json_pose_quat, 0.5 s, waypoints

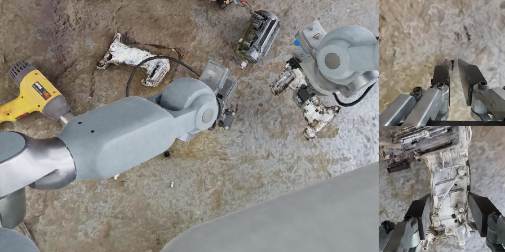R 290 -294 72, 0 0 -100, 21 -98 0, 43. L 328 -116 15, 6 -29 -96, -74 -66 15, 12. Camera 106 40 1189, 19 -7 -98, -33 -94 0
{"right": {"position": [0.290, -0.294, 0.072], "rotation": [0.002, 0.995, 0.105, -0.001], "gripper": 0.043}, "left": {"position": [0.328, -0.116, 0.015], "rotation": [0.122, 0.907, -0.394, 0.086], "gripper": 0.012}}

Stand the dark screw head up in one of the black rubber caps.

{"right": {"gripper": 0.000}, "left": {"position": [0.327, -0.117, 0.009], "gripper": 0.000}}
